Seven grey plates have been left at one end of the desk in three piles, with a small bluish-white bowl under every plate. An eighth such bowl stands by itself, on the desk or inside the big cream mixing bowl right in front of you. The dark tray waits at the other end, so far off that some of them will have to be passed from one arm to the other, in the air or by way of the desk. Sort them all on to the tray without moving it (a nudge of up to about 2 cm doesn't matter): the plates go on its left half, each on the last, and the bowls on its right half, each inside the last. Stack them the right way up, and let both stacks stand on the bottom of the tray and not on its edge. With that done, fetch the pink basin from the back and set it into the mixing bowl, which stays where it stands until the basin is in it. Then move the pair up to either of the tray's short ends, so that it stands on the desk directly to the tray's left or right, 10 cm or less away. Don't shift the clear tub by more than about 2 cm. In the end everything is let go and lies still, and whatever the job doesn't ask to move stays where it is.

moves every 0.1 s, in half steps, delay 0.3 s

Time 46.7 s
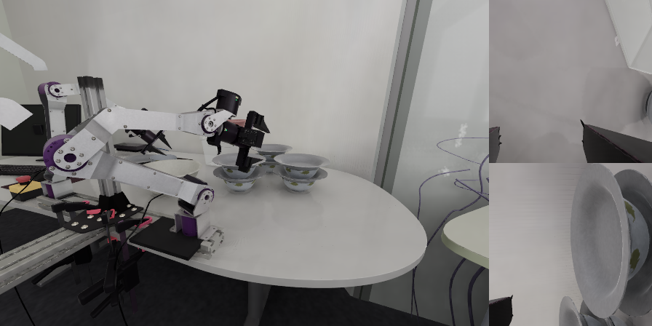C515 R517531407568535564475594476089 L405555495567569526564428527039

L575482483502536490500
L576480485502536488500
L575480483499536487500
L575482482498534486500
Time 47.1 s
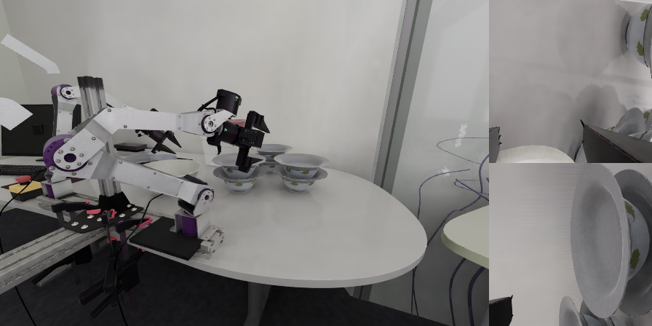C515 R517531407568535564475594476089 L419552490577563509563423507039

L576484479498534486500
L575486477498534486500
L577488476496534484500
L576490474496534484500
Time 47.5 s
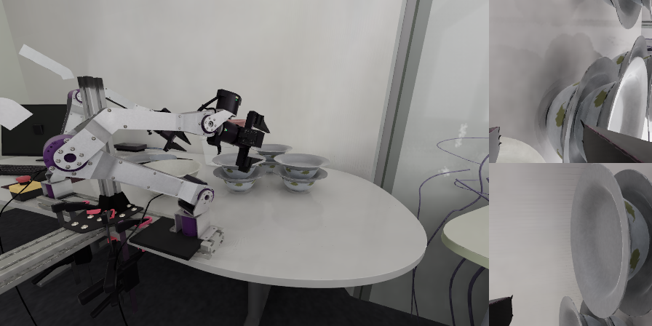C515 R517531407568535564475594476089 L431548487582557491556417495039

L574492475496534484500
L548496484497520493500
L545500488496518495500
L545496483496520491500
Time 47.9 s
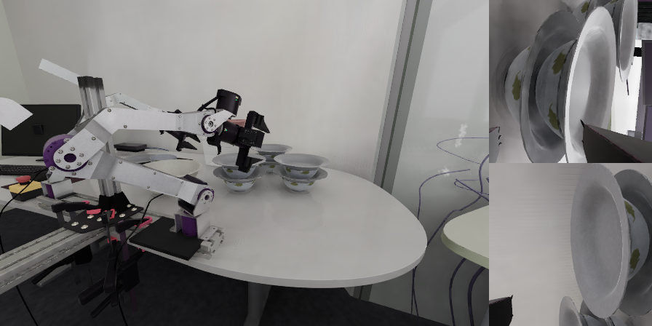C515 R517531407568535564475594476089 L446544481583545467542411483039

L549494484498520490500
L531502487498512496500
L527504491497508497500
L524502490497508497500
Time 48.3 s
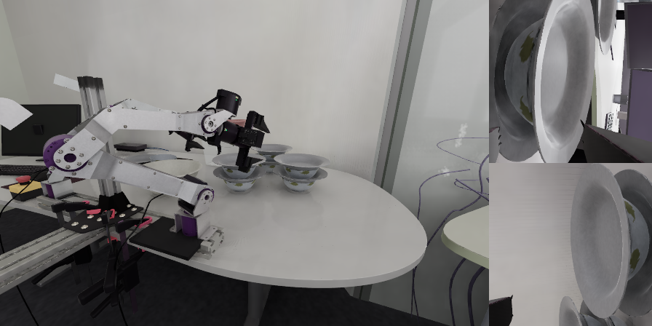C515 R517531407568535564475594476089 L454543478580539455534408481039

L523502488498508496500
L521504489498508496500
L520502490498506496500
L518502490501506497500
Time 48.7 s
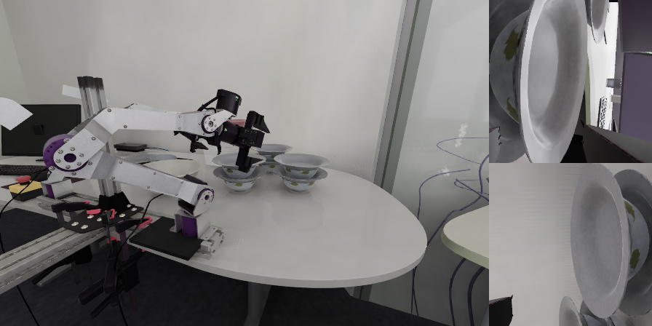C515 R517531407568535564475594476089 L459543477578537449531407481039

L517500489501506497500
L518500490499506498500
L512500493
L507502497
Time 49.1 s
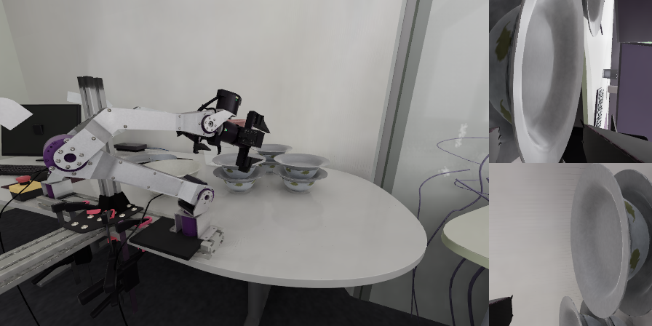C515 R517531407568535564475594476089 L461544475576535446529406480039

L503500497
L503496497
L503496497
L503496497
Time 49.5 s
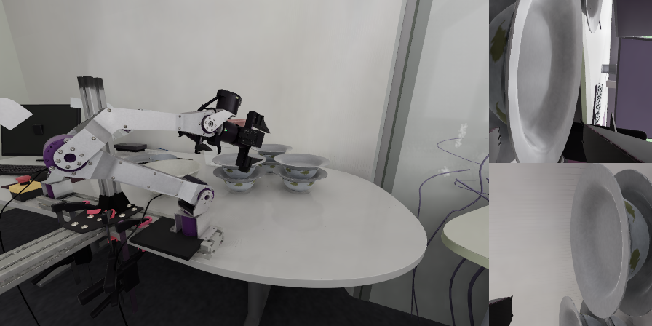C515 R517531407568535564475594476089 L463544474576534444528406480039

L503498497
hold
hold
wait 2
L511510495498500496500
